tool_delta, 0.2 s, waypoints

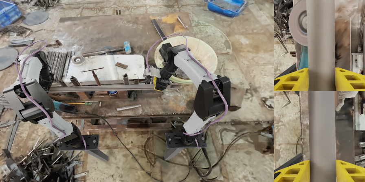R 86 672 439, -41 91 -10, -1 11 99, 31. L -518 687 435, -37 93 -8, 0 8 100, 31. Camera 849, -2 85 52, 100 3 0

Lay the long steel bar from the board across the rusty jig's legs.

R503501495494500496533 L507506500496504498533
